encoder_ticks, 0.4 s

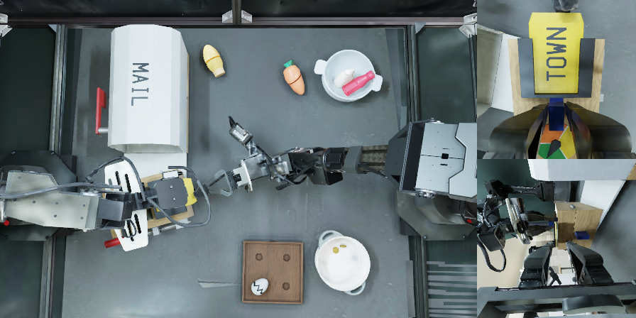R joints -13 32 32 -30 -67 102, 3 75 115, -28 96 -1, 0 -1 -100, 26. L joints -5 -13 35 3 60 -23, -17 182 136, 3 -13 -99, -96 -26 1, 16. Camera -8 0 851, 11 -1 -99, 0 -100 1
1905,2411,2410,1703,1284,3212,26,1989,1898,2451,2079,2731,1789,16

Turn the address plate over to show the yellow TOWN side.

1895,2274,2491,1696,1399,3156,26,1987,1888,2433,2085,2758,1743,0
